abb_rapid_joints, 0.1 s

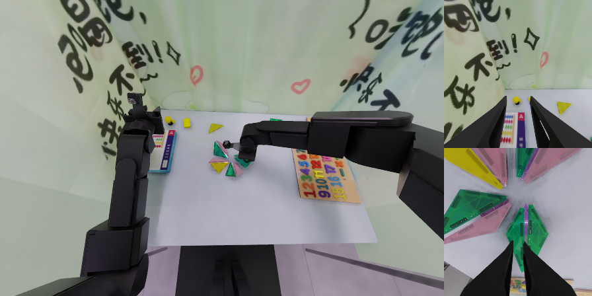R joints -54 20 98 -72 -61 14 69, 492 -85 39, -12 -8 -99, 96 -28 -10, 15. L joints 0 -10 2 111 1 1 -34, 574 266 276, 98 8 -20, 5 -99 -15, 40. Torso joints 30. Base. Camera 219 25 627, 50 1 -87, 0 -100 -1
T_ROB_R: MoveAbsJ [-54.4,19.9,97.7,-71.6,-60.6,13.7,69.2], vmax, fine, tool0;
T_ROB_R: g_MoveTo 15.1;
T_ROB_L: MoveAbsJ [0.1,-9.7,2.0,111.3,0.5,0.9,-33.6], vmax, fine, tool0;
T_ROB_L: g_MoveTo 39.7;
Set_torso [29.6];
Set_base [0.0,0.0,0.0];

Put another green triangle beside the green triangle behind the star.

T_ROB_R: MoveAbsJ [-54.3,19.6,97.6,-71.2,-60.4,13.3,69.1], vmax, fine, tool0;
T_ROB_R: g_MoveTo 9.5;
T_ROB_L: g_MoveTo 39.4;
